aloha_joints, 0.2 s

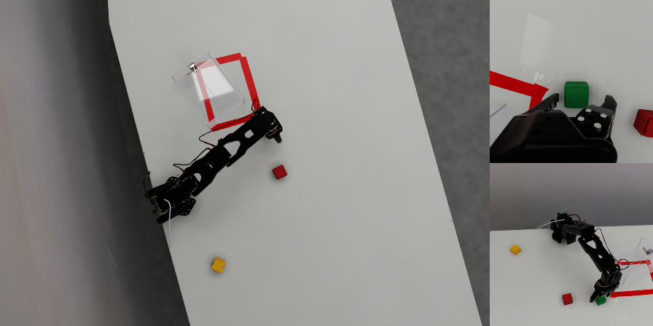R joints -16 54 -50 81 -93, 277 72 26, 9 3 -100, 18 -98 -1, 56. Camera 137 -77 1324, 3 7 -100, 92 -40 0
[-0.283, 0.942, -0.874, 1.408, -1.627, 0.49]

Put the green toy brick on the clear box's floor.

[-0.271, 0.973, -0.905, 1.416, -1.616, 0.33]
